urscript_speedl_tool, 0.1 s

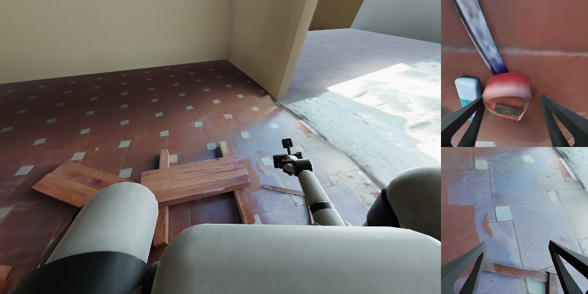R 351 620 514, 15 67 73, 98 -22 0, 89. L -497 825 106, -15 99 0, 21 3 -98, 79. Base. Camera 849, 1 72 69, 100 -1 0

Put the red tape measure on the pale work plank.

speedl(in_tool([0.000, 0.000, 0.000, 0.00, 0.00, 0.00]), a=5) # right
rq_move(3) # right
speedl(in_tool([0.018, -0.020, 0.000, 0.03, 0.01, 0.01]), a=5) # left
rq_move(147) # left
set_base([0.000, 0.000, 0.00])
